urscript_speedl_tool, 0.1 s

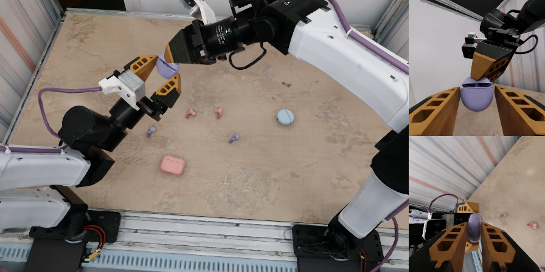R -53 413 403, -87 50 3, 42 69 60, 19. L -70 433 389, 64 -37 67, 75 14 -65, 49. Camera 716, 2 87 48, 100 -2 0

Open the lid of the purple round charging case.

speedl(in_tool([0.004, 0.012, -0.004, 0.53, 0.00, 0.41]), a=5) # right
rq_move(208) # right
speedl(in_tool([-0.011, -0.007, -0.011, 0.09, -0.05, -0.03]), a=5) # left
rq_move(131) # left
